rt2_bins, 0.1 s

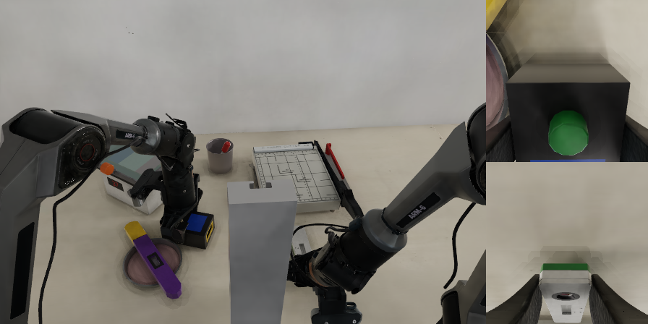R 198 -146 -10, 55 0 -84, 1 100 1, 34. L 338 98 -9, 0 0 -100, 94 -33 0, 64. Camera -227 20 603, 78 -7 -62, -9 -100 0

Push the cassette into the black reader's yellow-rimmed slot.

0 129 131 136 143 132 114 186 128 128 128 128 128 128 109
